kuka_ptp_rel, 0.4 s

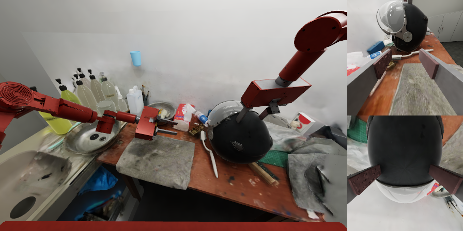R joints 62 90 -60 -84 -23 -60 26, 479 -309 247, 26 2 -97, -15 99 -2, 94. L joints -24 82 68 -82 -67 -57 -30, 528 -6 142, -2 -96 -27, -98 6 -17, 53. Torso joints 550. Base. Head 0 38. Camera 108 0 540, 79 0 -61, 0 -100 0

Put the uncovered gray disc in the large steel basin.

R: PTP_REL {A1 0.00, A2 0.02, A3 0.01, A4 0.02, A5 0.03, A6 -0.09, A7 0.08}
L: PTP_REL {A1 16.19, A2 6.67, A3 -14.44, A4 1.64, A5 -19.81, A6 6.25, A7 14.97}
L: GRIP(53.5)
